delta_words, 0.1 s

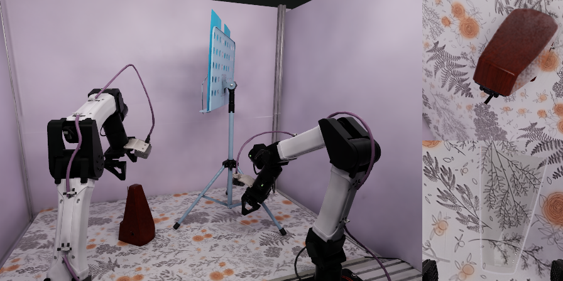R 132 416 874, -36 88 30, 47 -11 87, 61. L -274 261 846, 14 94 32, -12 34 -93, 93. Camera 531, 0 20 98, 100 0 0

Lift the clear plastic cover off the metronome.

R close 1 L right 2 near 5 tipnear 1 cw 3 tipleft 1
